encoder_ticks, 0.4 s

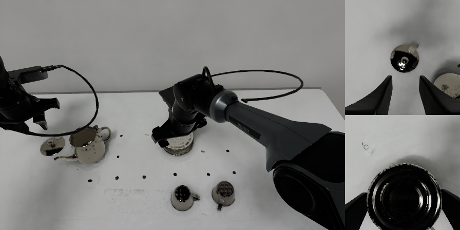R joints 33 143 -120 0 53 0, 473 -11 41, 27 17 -95, 52 -85 0, 93. L joints 6 117 -93 4 57 -17, 458 352 110, 19 7 -98, 32 -95 -1, 37. Camera 86 -3 538, 68 0 -73, -2 -100 -2
2426,3677,677,2051,2651,2048,93,2111,3381,987,2099,2694,1858,37

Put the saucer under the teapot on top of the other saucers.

2425,3688,679,2051,2651,2047,100,2111,3381,987,2099,2694,1858,38
